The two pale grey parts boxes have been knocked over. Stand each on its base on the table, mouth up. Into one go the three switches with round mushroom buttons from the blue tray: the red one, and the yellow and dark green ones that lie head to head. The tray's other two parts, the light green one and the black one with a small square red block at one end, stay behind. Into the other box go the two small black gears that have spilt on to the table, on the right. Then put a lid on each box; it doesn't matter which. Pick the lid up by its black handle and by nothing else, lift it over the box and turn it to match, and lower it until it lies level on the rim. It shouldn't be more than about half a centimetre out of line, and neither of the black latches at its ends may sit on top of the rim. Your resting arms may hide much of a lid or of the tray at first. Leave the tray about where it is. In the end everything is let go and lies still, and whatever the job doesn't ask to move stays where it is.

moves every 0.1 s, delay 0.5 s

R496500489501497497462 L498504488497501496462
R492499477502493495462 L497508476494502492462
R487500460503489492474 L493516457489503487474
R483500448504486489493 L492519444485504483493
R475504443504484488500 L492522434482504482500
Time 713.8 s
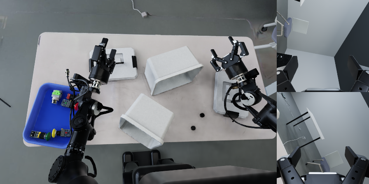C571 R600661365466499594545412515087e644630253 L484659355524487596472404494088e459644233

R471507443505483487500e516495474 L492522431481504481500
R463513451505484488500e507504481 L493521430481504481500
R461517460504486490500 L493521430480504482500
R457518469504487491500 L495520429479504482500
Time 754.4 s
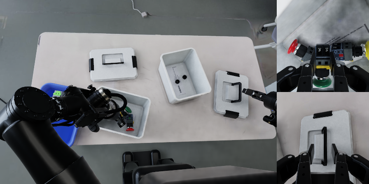C571 R643689319484584552593530480038e662588244 L495699285524597499443515581028e452585267

R499511503 L500500500500500500513
R498516504 L500500500500500500511
R498519505
R498519504 L499488500
R498517504 L498476500
R499512503e499514502 L496461503
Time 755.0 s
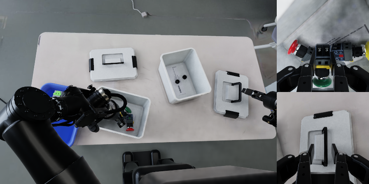C571 R643690320484584552593530480038e662589245 L495700285524597498443515581033e452585267

R499509502e501512499 L494453505502501500500
R501506500 L493456522508504498500
R500503499 L493463535512507497500
L492473552516510498500
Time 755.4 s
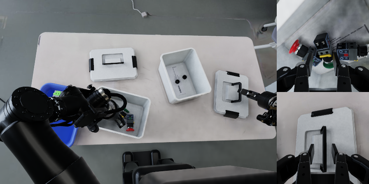C571 R642698322484584552593530480038e660594249 L494695284523597498443515581039e451582265

L491479564520512499500
L491488568521513501500
L493495567520514503500
L493506562518514504500
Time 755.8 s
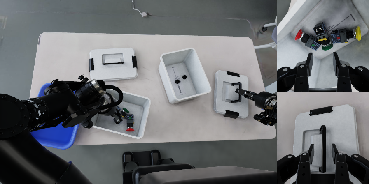C571 R642700322484584552593530480038e660597250 L492681289525597503448511584039e448573260

Re502504496 L493514559518513505500
Re502505495 L494520551516511505500
R502501499 L496523546514510504500
R502501499 L498524536511508503500e511537512
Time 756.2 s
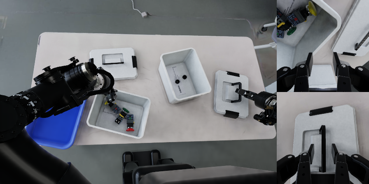C571 R642700322484584552593530480038e660597249 L487674314527593525464485592039e449572261

L499525528508506502500e510537509
L501522516504503501500
L502518507
L503509502
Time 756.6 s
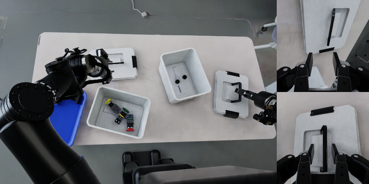C571 R642700322484584552593530480038e661598249 L483681340527585545486458590039e455583269

L502503501
L502500501
L502499501
hold
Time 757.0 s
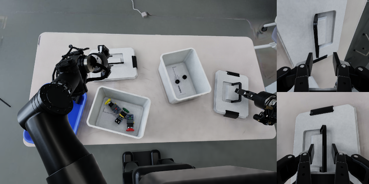C571 R642700323484584552593530480038e661598249 L482689348527583549493451587039e459593272

hold
hold
hold
hold
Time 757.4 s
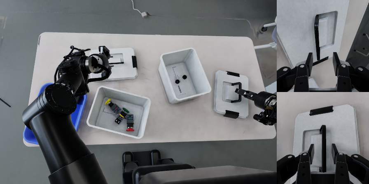C571 R642700323484584552593530480038e661598248 L482690348527583549492451587039e460595273

hold
R500500500500500500461 L501505501
R500500500500500500461 L502511502
R500500500500500500475 L503517502
R500500500500500500492 L503521503
R500500500500500500492 L503520503
R500500500500500500492 L502517503
L501512502
L501509501
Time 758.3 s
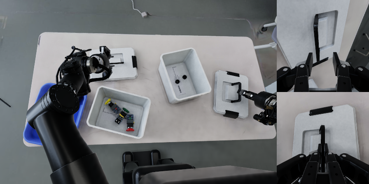C571 R642700323484584552593530480008e661598248 L483692349527583550492450587039e462598273

R500495500 L500505500
R500490500 L500502500
R497477502
R496466504e507485484
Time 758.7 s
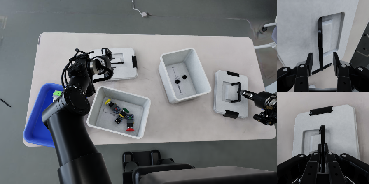C571 R642700323484584552593530480008e661598248 L484699351527583549492451587039e466605274

R488454509501496501492e507482483
R480449511501493501492
R467445516502491501492
R459442520502489501492
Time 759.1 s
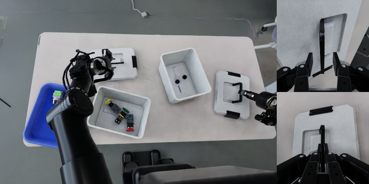C571 R642698322485585551593529479008e661596247 L484701351527583549492451587039e467607274

R447452522502487501492
R440462523503487500492
R430477519501487501492
R428485518501487501492
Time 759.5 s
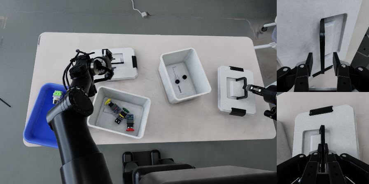C571 R635679324480585548595529487008e663589243 L484701351527583549492451587039e467608274

R432492516501488501492
R437495515501490500492
R444498512501492500492
R447499510501492501492
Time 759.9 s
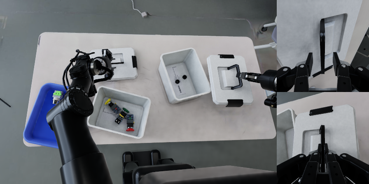C571 R616665330473585546596529501008e660586248 L484701351527583549492451587039e467608274

R457501508500494501492
R463502507500495500492
R473502505500496500492
R480501503
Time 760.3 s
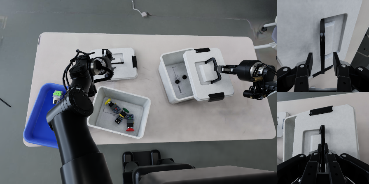C571 R588662335466585541594530517008e650588262 L484701351527583549492451587039e467608274

R490499502
R495498501
R498497502
R498497502
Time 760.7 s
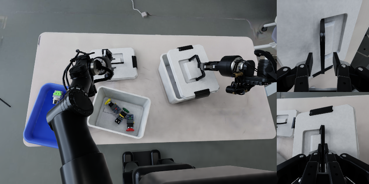C571 R575664338464585539593530522008e642590269 L484701351527583549492451587039e467608274

R497497501
R497498501
R498499500
hold
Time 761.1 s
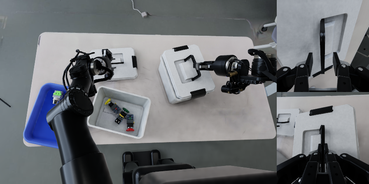C571 R572664338463585538593530523008e640591271 L484701351527583549492451587039e467608274

hold
hold
R500502500 L500500500500500500461
R500505500 L500500500500500500461
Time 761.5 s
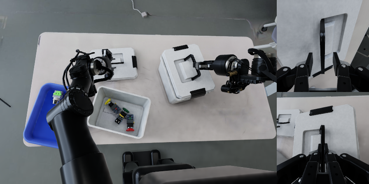C571 R571664338463585538592530524008e640590271 L484701351527583549492451587039e467608274

R500510500 L500500500500500500475
R501514499 L500500500500500500494
R502515498 L500500500500500500494
R502514498 L500500500500500500494
R501510499
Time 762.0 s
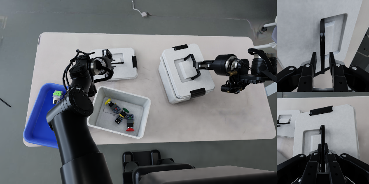C571 R570664338462584539592530524008e640591271 L484701351527583549492451587008e467608274

R501508499
R501505499 L500495500
R502504499 L500490500
R502503499 L499478500
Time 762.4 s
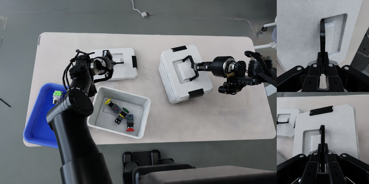C571 R570668338462584539592530524008e639592271 L484701351527583549492451587008e467607274

R502503499 L498467501
R502503499 L500455494501503500494
R501503499 L502449486501505500494
R501502500 L504444474501507500494
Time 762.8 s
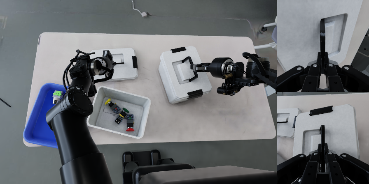C571 R570669338462584539592530524008e639593272 L485701350527583549492451587008e466606274

L506443465501509500494
L506452454501509500494e466459464
L506461446502509500494e464469459
L507475439501508499494
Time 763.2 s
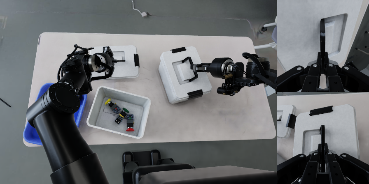C571 R571670338462584539592530524008e639594272 L486685347529583547495452588008e459590271

L506484437501508499494
L504492439500507499494
L503495444500505499494
L503498450500505499494
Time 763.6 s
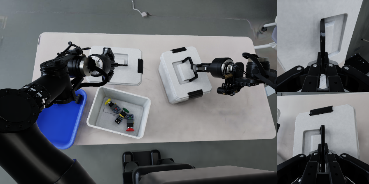C571 R571670338463584539592530524008e639594272 L489667328535583543508452587008e448574259

L503500454500504499494e482506466
L502501463501503499494e486508471
L503503467500502499494
L502503477500502500494
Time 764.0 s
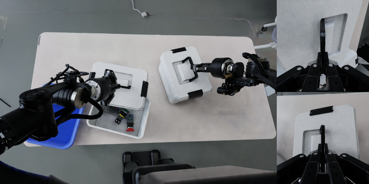C571 R571670338463584539592530524008e639594272 L491663306539583540516451586008e439569245

L501503484
L499501493
L500500497
hold
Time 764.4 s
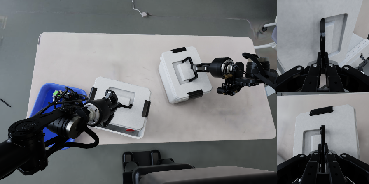C571 R571670338463584539592530524008e639594272 L493664287542583537522451584008e433570233

hold
hold
hold
R500500499500500500532 L500502501
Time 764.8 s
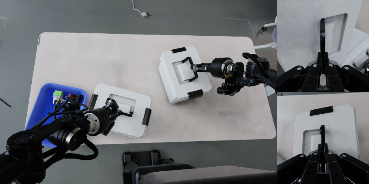C571 R571670338463584539592530524008e639594272 L493665283543583537523451584008e432571229

R500500499500500500532 L500505501
R500500500500500500525 L500510500
R500499500500500500506 L500512500
R502489498 L499512499
R504479496 L499511499
R506464495 L500509499
R509456493502499501500 L500506499
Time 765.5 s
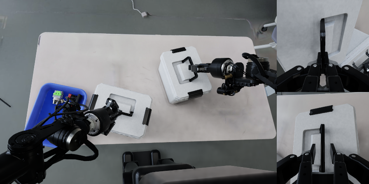C571 R571670338463584539592530524035e639593272 L494666283543582537523450584008e432571230

R516462495506499502500 L500503499
R523474496508499502500
R534492496503500501500
R541503497499502500500
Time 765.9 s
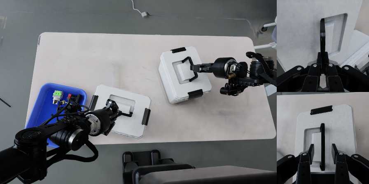C571 R572666336463585538593530523039e641591270 L493670283543582537523450584008e433572234

R539507499496503499500
R531506499495502499500
R516502501
R506501501e499495500
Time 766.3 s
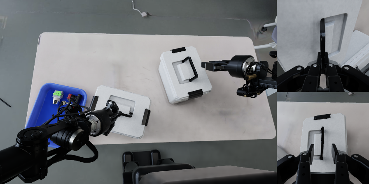C571 R581653334460581542591531528039e649585262 L493671283543583537523451584008e433572235

Re498495501
R500497502
R499497501
R499498501
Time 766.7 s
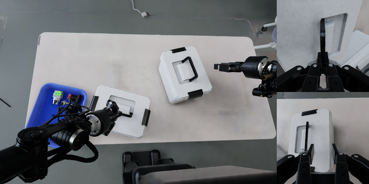C571 R593656334462584539592530524039e653585258 L494671283543583537523451584008e433572235

hold
hold
hold
hold
